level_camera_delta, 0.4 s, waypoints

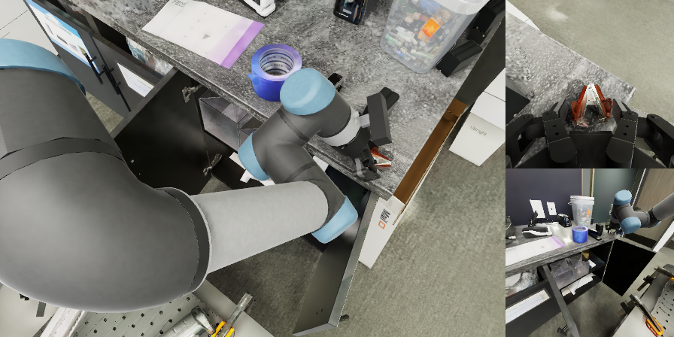R 254 691 354, 61 79 -2, -3 0 -100, 57. Camera 713, 0 90 43, 100 0 0

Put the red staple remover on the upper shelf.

R501503499500500500443
